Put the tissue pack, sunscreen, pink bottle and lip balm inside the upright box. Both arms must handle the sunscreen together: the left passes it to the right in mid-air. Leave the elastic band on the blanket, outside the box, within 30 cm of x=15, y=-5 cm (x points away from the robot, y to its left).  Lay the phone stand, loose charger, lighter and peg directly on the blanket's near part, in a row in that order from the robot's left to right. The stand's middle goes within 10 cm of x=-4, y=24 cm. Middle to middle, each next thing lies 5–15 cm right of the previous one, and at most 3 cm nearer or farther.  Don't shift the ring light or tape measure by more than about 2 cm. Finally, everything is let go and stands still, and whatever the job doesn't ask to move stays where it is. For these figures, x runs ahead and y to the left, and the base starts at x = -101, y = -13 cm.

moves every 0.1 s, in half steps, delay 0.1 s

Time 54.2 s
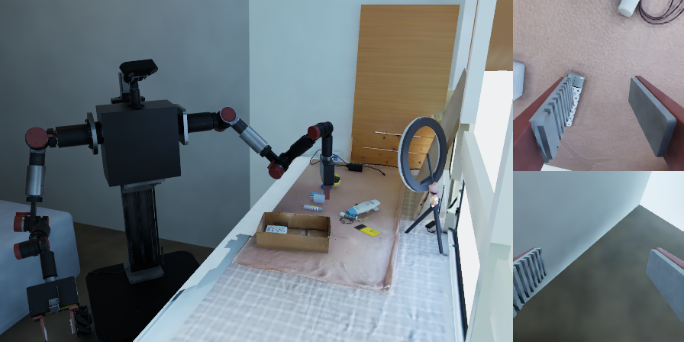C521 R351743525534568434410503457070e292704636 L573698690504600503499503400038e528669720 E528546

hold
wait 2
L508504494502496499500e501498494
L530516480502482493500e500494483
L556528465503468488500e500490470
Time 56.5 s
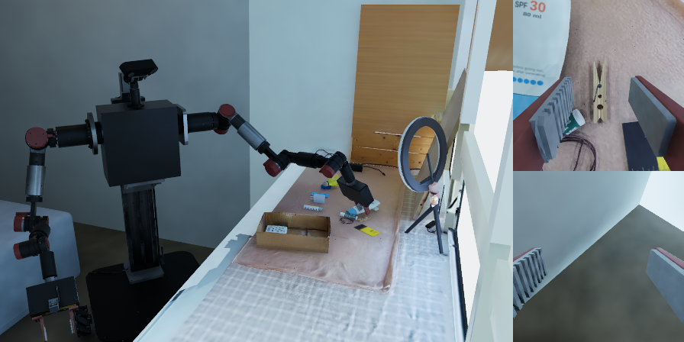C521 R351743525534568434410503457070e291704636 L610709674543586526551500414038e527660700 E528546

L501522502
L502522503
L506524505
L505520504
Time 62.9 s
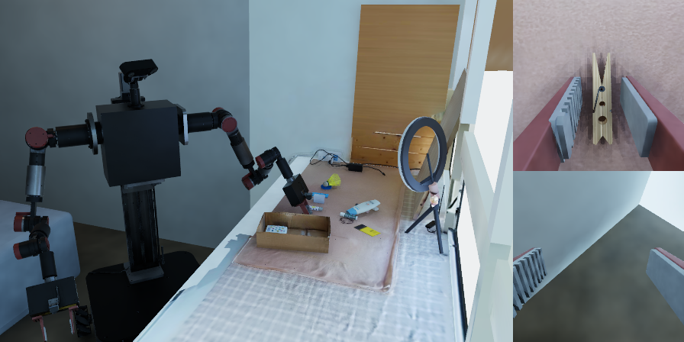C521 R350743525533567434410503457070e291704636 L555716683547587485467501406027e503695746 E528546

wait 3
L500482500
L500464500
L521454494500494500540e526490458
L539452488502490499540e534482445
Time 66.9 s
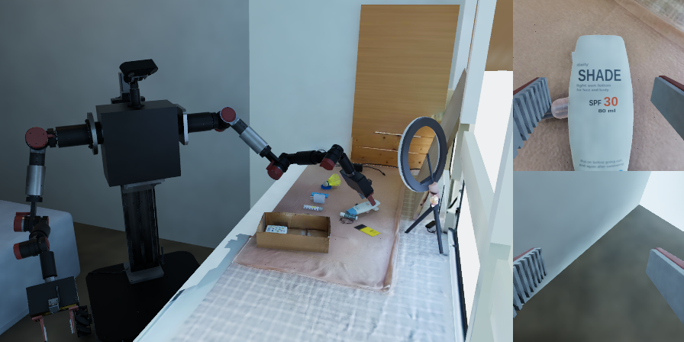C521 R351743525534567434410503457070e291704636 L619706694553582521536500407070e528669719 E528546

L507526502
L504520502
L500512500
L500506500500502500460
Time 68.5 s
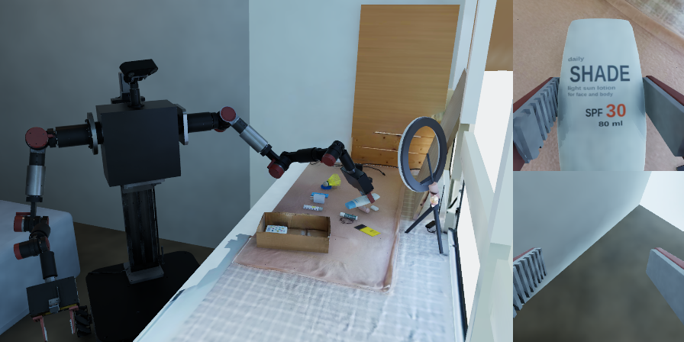C521 R351743525534568434410503457070e292704636 L618700690551584517533499406053e530666717 E528546

L467428420485514514490
L467426420484514512490
L466428418484514512490
L467428420484514512490
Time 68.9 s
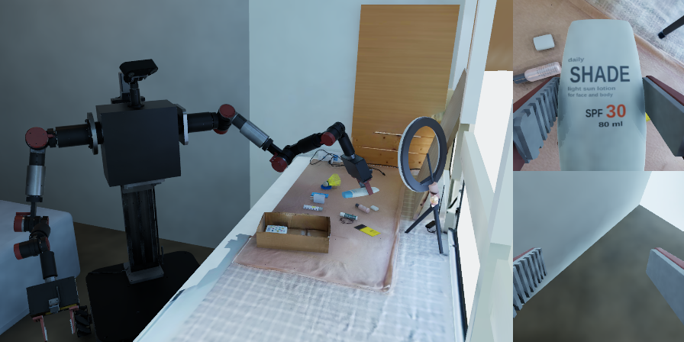C521 R351743525534568434410503457070e292704636 L611685674544590502523491403053e532656708 E528546

L466426418484516512490
L466426418484516512490
L466426418484514512490
L480456453490508507490
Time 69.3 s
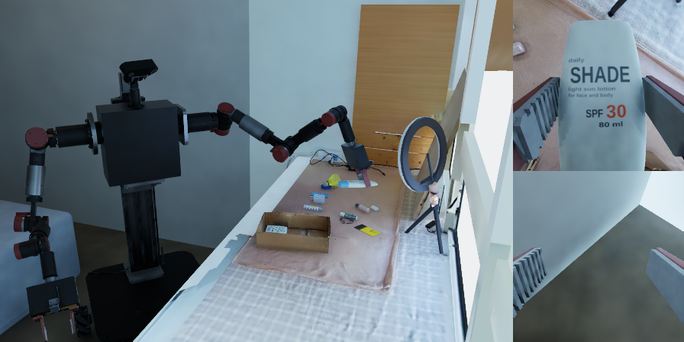C521 R351743525534568434410503457070e292704636 L604670657535593487514482403053e533644700 E528546

L495484486
hold
hold
hold
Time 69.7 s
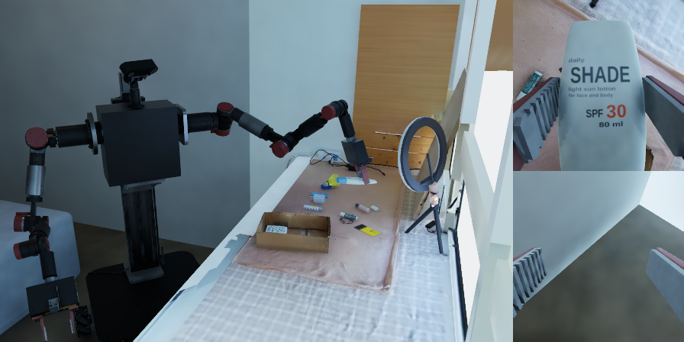C521 R351743525534568434410503457070e291704636 L602667652532593484512479403053e532639696 E528546

hold
L489508478497504502490e495502494
L454522419486516511490e482510473
L401538344473532520490e464518449
L341542284461544531490e443526427
L282532251451550541490e425528416
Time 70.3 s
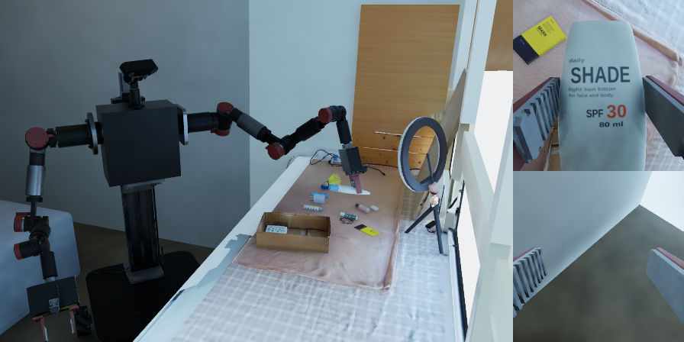C521 R351743525534568434410503457070e292704635 L588672630518592466499466406053e527641690 E528546

L358512349469530525490e452518449
L331496354467532529490e442516449
L235472301450544547490e408520427
L309476368468530534490e433514450
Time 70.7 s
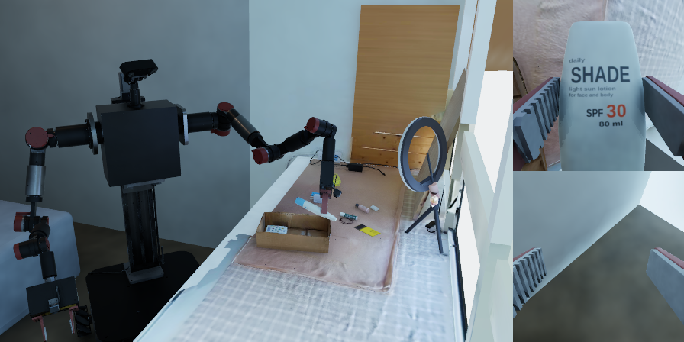C521 R351743525534568434410502457070e291704635 L547674590482578440487438423052e514646676 E528546

L308458393469528535490e431510457
L235424371457536552490e399512446
L315444419472524536490e430508463
L345440446477518532490e435506473
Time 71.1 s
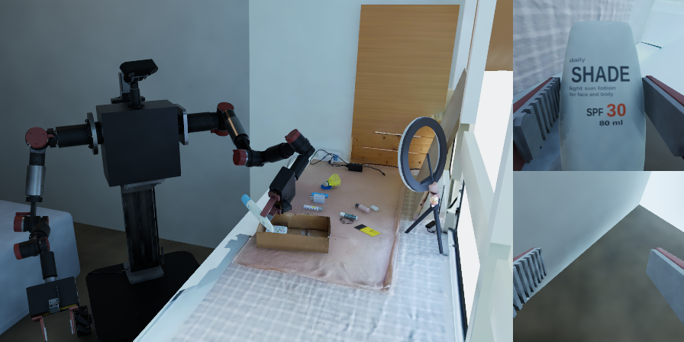C521 R350743525533568434410502457070e291704635 L500664563446550432493417445052e496648665 E528546

L311418442472520543490e420504470
L318418457477520542490e422502473
L397450479486512525490e455500486
L464480492494504509490e485498496
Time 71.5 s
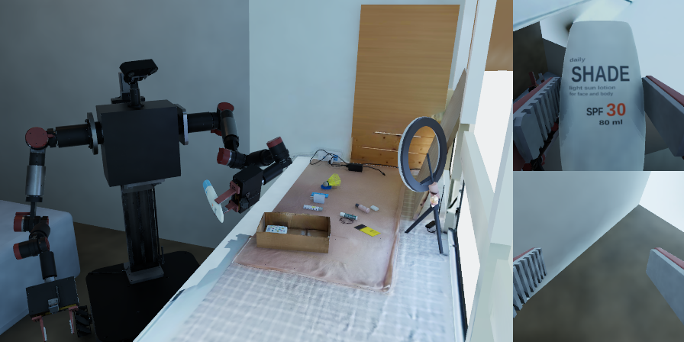C521 R350743525533568434410502457070e291704636 L467650554428522434510409459052e483649660 E528546

L494496499
hold
hold
hold
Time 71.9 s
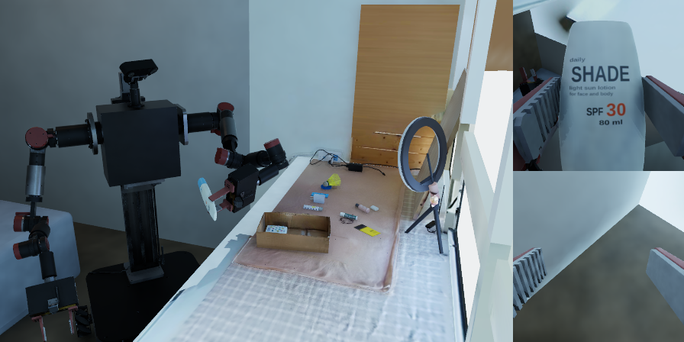C521 R350743525533568434410502457070e292704635 L464648553427519434511409461052e481649659 E528546

R509496498502502496500e505500496
R539484496507506482500e522496486
R581462492515510464500e544492475
R620438490523512450500e564484462
R650414493530514440500e578476454
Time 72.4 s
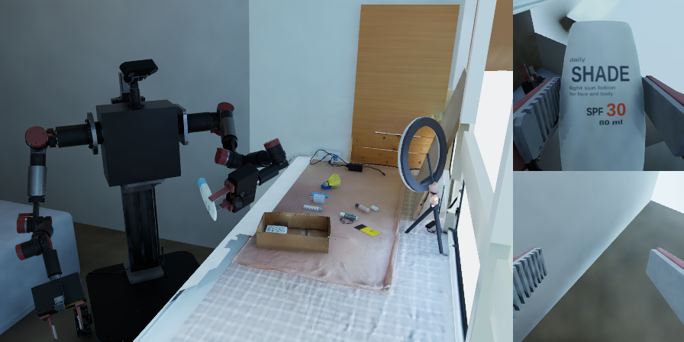C521 R362738523542566438410523463070e298702632 L464648553427519434511409461052e481649659 E528546

R678386504538512431500e592466449
R692360519543506428500e597456450
R704330535549500426500e603444450
R701310554553494428500e602434456
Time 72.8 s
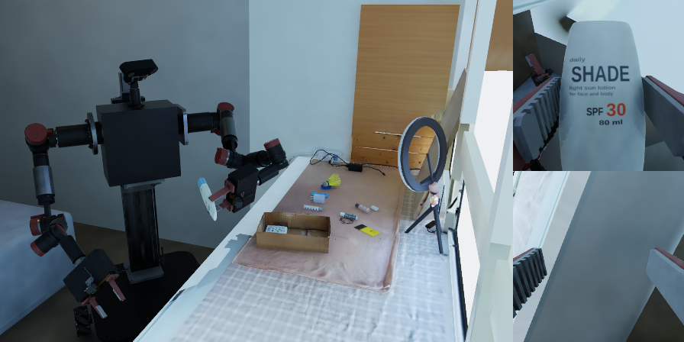C521 R400712525569554452433573486070e317695622 L464648553427519434512409461052e481649659 E528546

R689296576552486433500e595428464
R670296593552480443500e588424471
R642306603550476453500e579424478
R614326605544474462500e566432488
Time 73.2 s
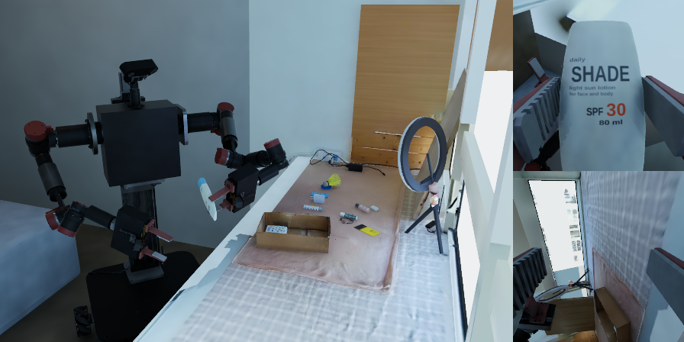C521 R434675539591533474470594514070e335681614 L464648553427519434512409461052e481649659 E528546

R585356596536476471500e551442494
R558394577526482481500e537458500
R530438547514488489500e521476502
R512478519505496496500e507490500
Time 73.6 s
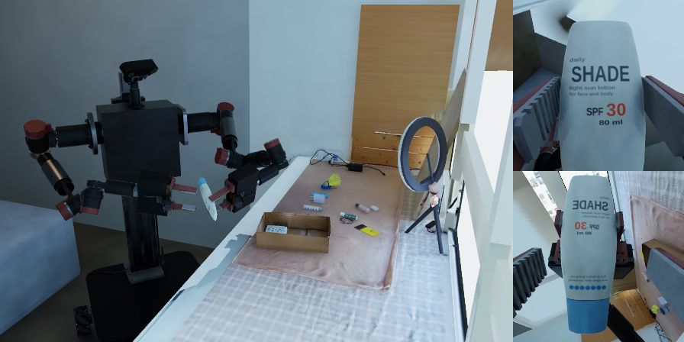C521 R453644558599515496487592536070e346669613 L464648553427519434512409461052e481649659 E528546

R502496503
hold
hold
hold
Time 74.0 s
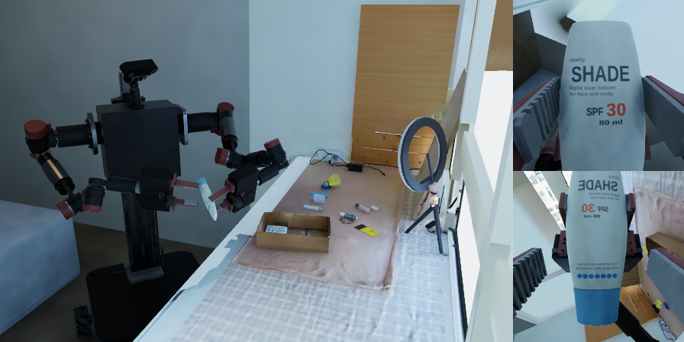C521 R455641561599513499488592538070e347668613 L464648553427519434512409461052e481649659 E528546

R507502500
R516502498
R518504497501498502500
R514502499
R510500500
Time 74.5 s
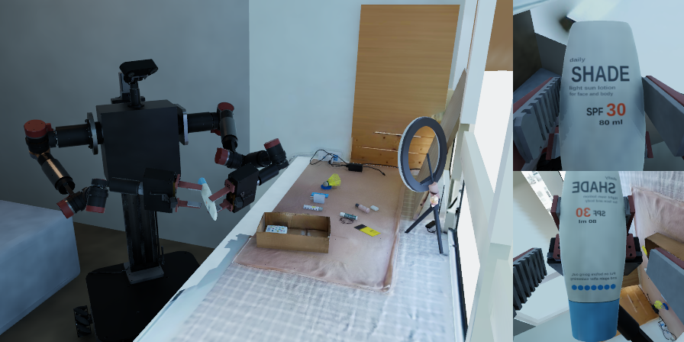C521 R457643560599514499487591539070e348666612 L464648553427519434512409461052e481649659 E528546

R510500500
R512502499
R510502500
R510500500
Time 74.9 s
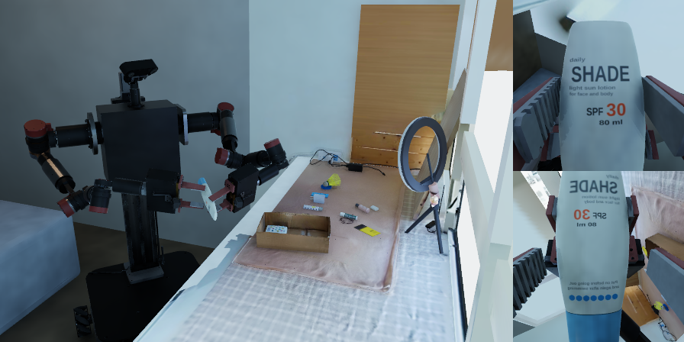C521 R459643560599515499487591539070e348665612 L464648553427519434512409461052e481649659 E528546

R509500498
R507502500
R508502501
R508500501
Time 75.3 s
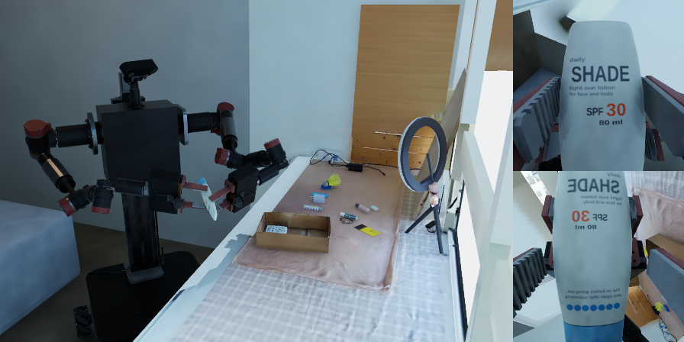C521 R461643560599515499487591539070e349664611 L464648553427519434512409461052e481649659 E528546

R508500501
R509502498
R509502498
R507500500
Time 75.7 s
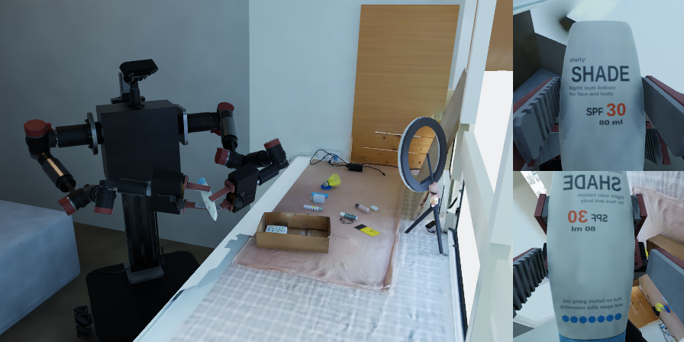C521 R463644560599515499487591539070e349663611 L464648553427519434512409461052e481649659 E528546

R507500500
R507500500
R504500502502500499460
R501500502502500499460
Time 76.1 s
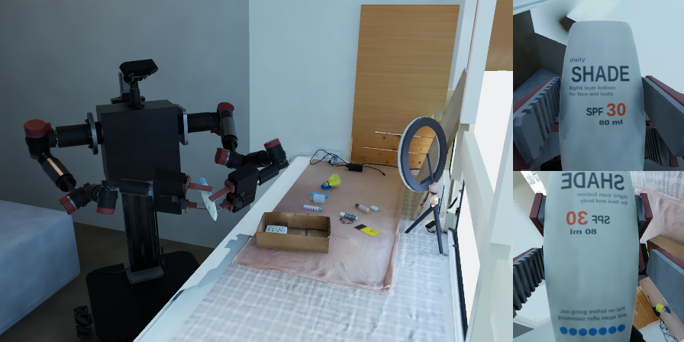C521 R465644560599515499487591539070e350662611 L464648553427519434512409461052e481649659 E528546

R500500500500500500460
R500500500500500500460
R500500500500500500460
R500500500500500500460
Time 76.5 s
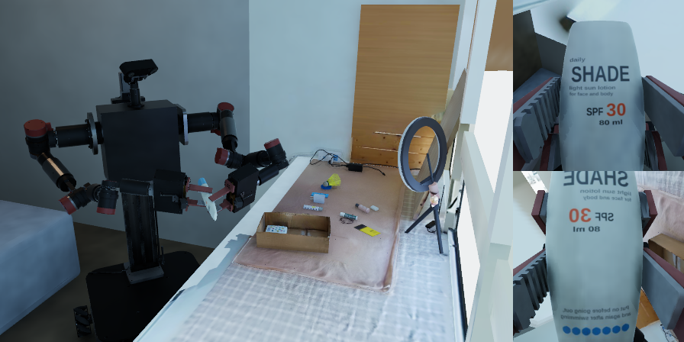C521 R465643560599514500487591539053e350662611 L464648553427519434511409460052e481649659 E528546

hold
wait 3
L500500500500500500519
L500500500500500500519
L499500498500500500515
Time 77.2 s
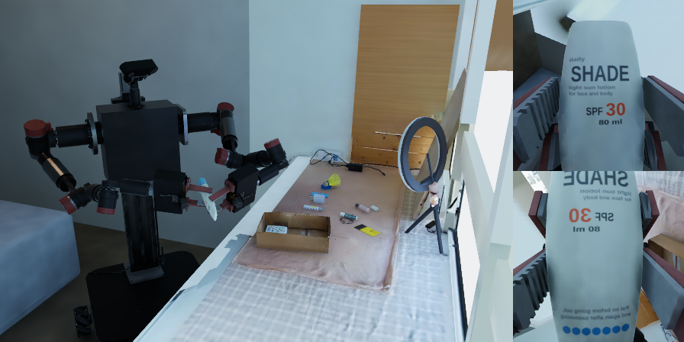C521 R465643560599514500487591539053e350662611 L464648553427519434512409460061e481649659 E528546

hold
hold
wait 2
L509498508
L518496517
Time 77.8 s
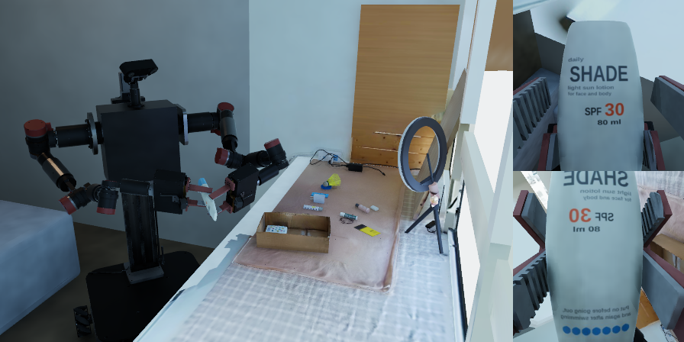C521 R465643560599514500487591539053e350662611 L465648553427519434512409461070e481649660 E528546

L513498510
L513500510
L518496517
L522496519e523514510
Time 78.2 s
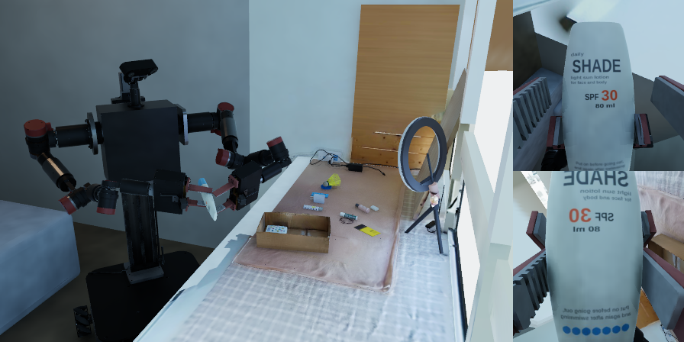C521 R465643560599514500487591539053e350662611 L467647556427519434512409461070e482650660 E528546

L516496515e524514512
L538468514499498496466
L561436514498494491466
L570420513499492488475
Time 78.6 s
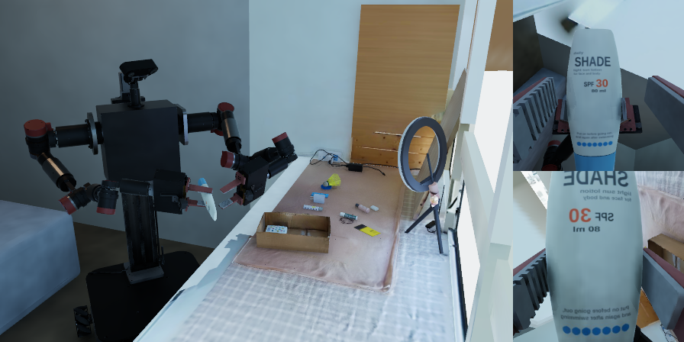C521 R465643560599514499487591539053e350662611 L474643559428520433511409461055e487650662 E528546

L567422512499492488488
L571420514497492490495
L571422514497494490500e563436518
L540454507500496493500e544462515
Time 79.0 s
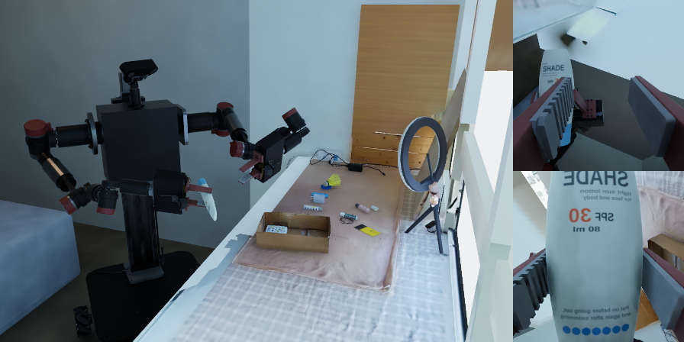C521 R465643560599514499487591539053e350662611 L489626562434525429506408462037e496639662 E528546

L514486502
hold
hold
hold
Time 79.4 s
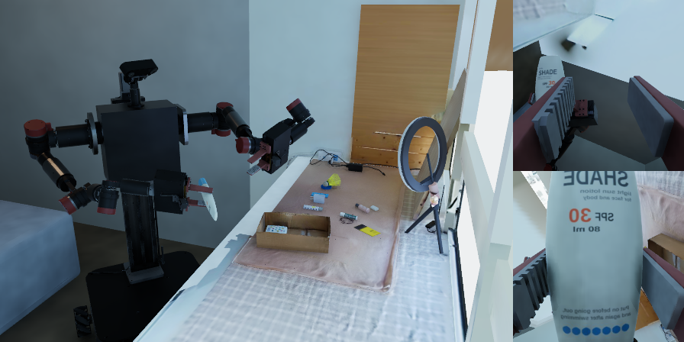C521 R465643560599514500487591539053e350662611 L494621563436526428504407463037e502635665 E528546

L508506501e504502502
L528524504499496496500e510510507
L554548509500494490500e518522514
L584574519499492486500e531530524
L608594531501488482500e538540534
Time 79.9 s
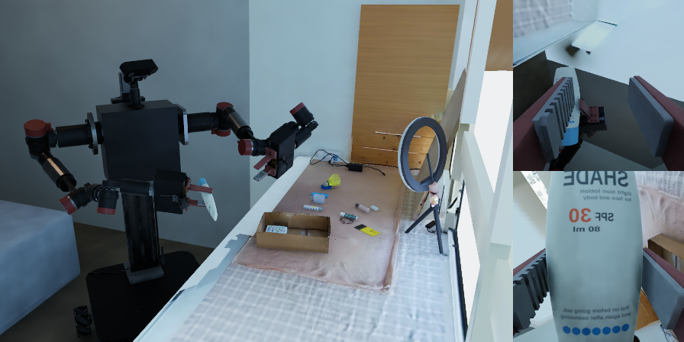C521 R465644560599514500487591539053e350662611 L498626564438528427501407463037e503636666 E528546

L629616546504486475500e544548542
L644630562504486469500e550550553
L654642582508488467500e551552562
L659648603510488463500e551550572
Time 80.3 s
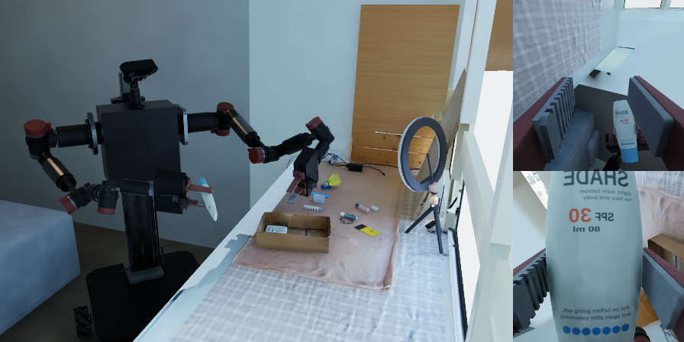C521 R465643560599514500487591539053e350662611 L529653575453541422484409461037e514647677 E528546

L661648625513490460500e550550580
L659644646518494457500e549542588
L655632667521496454500e548536594
L645620681524500455500e540530597
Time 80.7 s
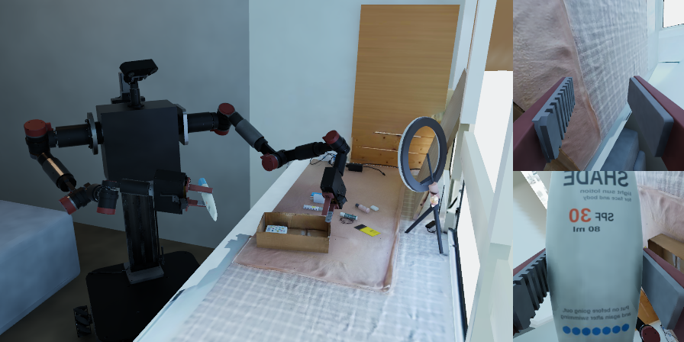C521 R465643560599514500487591539053e350662611 L563683603473560425459422452037e524656693 E528546

L635604691526504455500e538518597
L625584696530506457500e535510596
L612564696532510459500e530500593
L600544690533512460500e526494588
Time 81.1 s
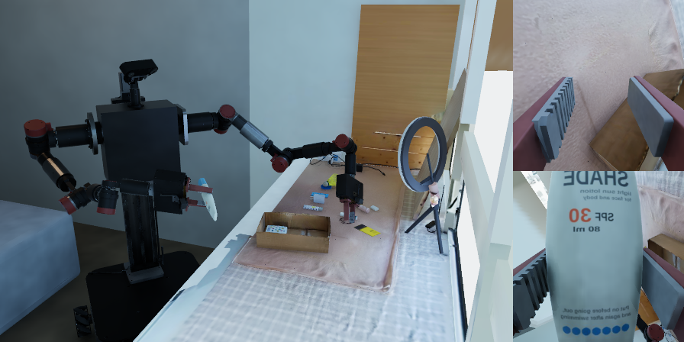C521 R465643560599514500487591539053e350662611 L591703643494579439435451442037e531660713 E528546

L587528680532514466500e520488580
L570512660531514472500e516482568
L561498644529514476500e513482560
L548492621526514478500e510482550
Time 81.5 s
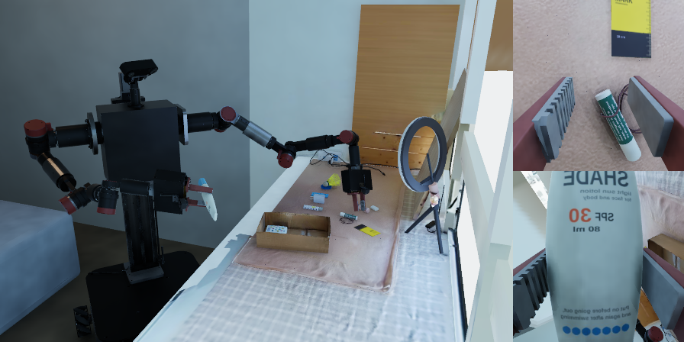C521 R465643560599514500487591539053e350662611 L608708679509591459420482443037e536658729 E528546

L537488597521510482500e506486541
L524490569516508488500e504488529
L514494539509506496500e504490515
L506498515e502496506
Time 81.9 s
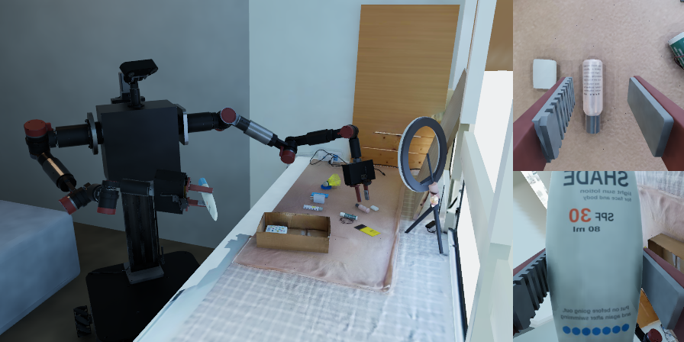C521 R465643560599514500487591539053e350662611 L615706698517594471415499447037e537655737 E528546

hold
hold
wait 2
L499512498
L499524498500502497500
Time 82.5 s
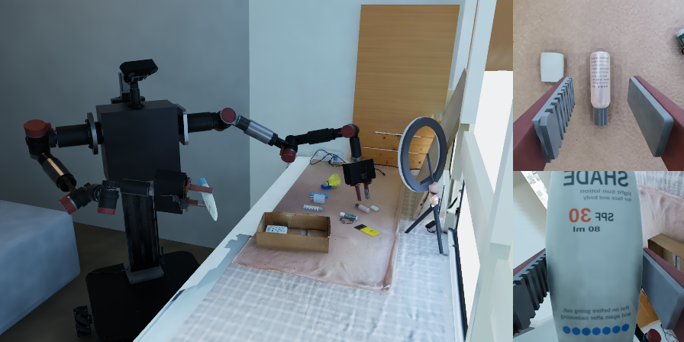C521 R465644560599514500487591539053e350662611 L616706699517594472415500448037e537654738 E528546

L503528500
L502526499
L502526496
L502528496
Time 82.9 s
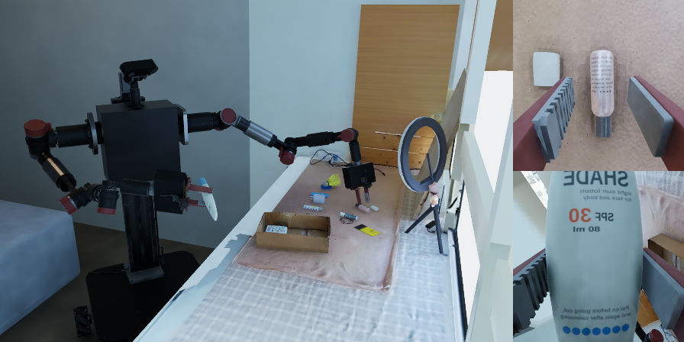C521 R465644560599514500487591539053e350662611 L616710699518594471414501449037e536657738 E528546

L502528496
L502526496
L502518496
L502510499
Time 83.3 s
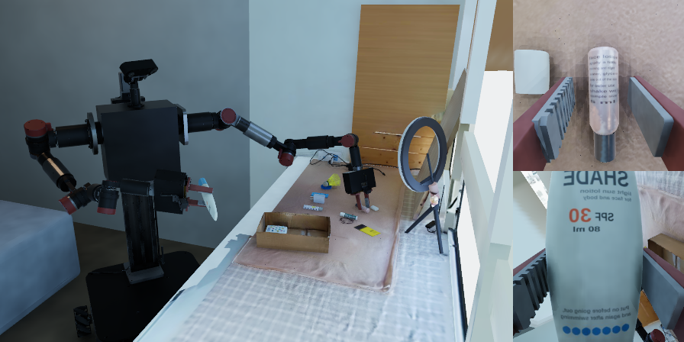C521 R465644560599514500487591539053e350662611 L617716698518594471414501449037e536658737 E528546

L500504500500502500495
L500502500500502500495
L500500500500500500490
L500500500500500500490
